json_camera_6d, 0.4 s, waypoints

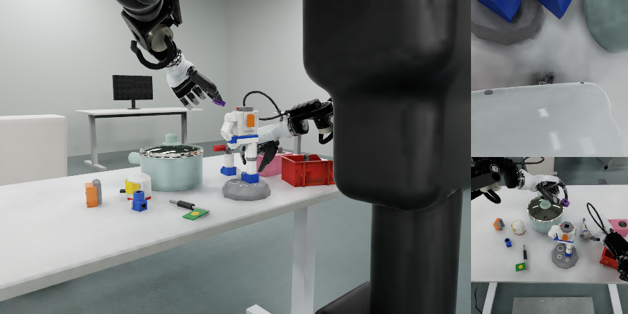R 49 28 1053, -43 90 7, -80 -42 43, 43, tips -68 128 182, -65 183 195, -65 125 142, -84 131 131, -103 137 119. L -44 -148 946, 87 38 30, -30 -7 95, 26, tips 38 113 195, 42 173 210, 45 124 155, 66 127 146, 87 134 139. Camera 254, 0 -98 -18
{"right": {"position": [0.049, 0.028, 1.053], "rotation": [-0.416, -0.134, -0.899, -0.799, -0.418, 0.432], "gripper": 0.043, "thumb": [-0.068, 0.128, 0.182], "index": [-0.065, 0.183, 0.195], "middle": [-0.065, 0.125, 0.142], "ring": [-0.084, 0.131, 0.131], "little": [-0.103, 0.137, 0.119]}, "left": {"position": [-0.044, -0.148, 0.946], "rotation": [-0.384, 0.922, -0.050, -0.300, -0.074, 0.951], "gripper": 0.026, "thumb": [0.038, 0.113, 0.195], "index": [0.042, 0.173, 0.210], "middle": [0.045, 0.124, 0.155], "ring": [0.066, 0.127, 0.146], "little": [0.087, 0.134, 0.139]}}

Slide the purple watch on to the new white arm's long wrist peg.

{"right": {"position": [0.039, 0.048, 1.052], "rotation": [-0.412, -0.138, -0.901, -0.802, -0.416, 0.430], "gripper": 0.047, "thumb": [-0.068, 0.128, 0.181], "index": [-0.066, 0.183, 0.195], "middle": [-0.065, 0.125, 0.142], "ring": [-0.084, 0.131, 0.131], "little": [-0.103, 0.137, 0.119]}, "left": {"position": [-0.044, -0.148, 0.946], "rotation": [-0.385, 0.922, -0.050, -0.299, -0.073, 0.951], "gripper": 0.000, "thumb": [0.038, 0.113, 0.195], "index": [0.042, 0.173, 0.210], "middle": [0.045, 0.124, 0.155], "ring": [0.066, 0.127, 0.146], "little": [0.087, 0.134, 0.139]}}
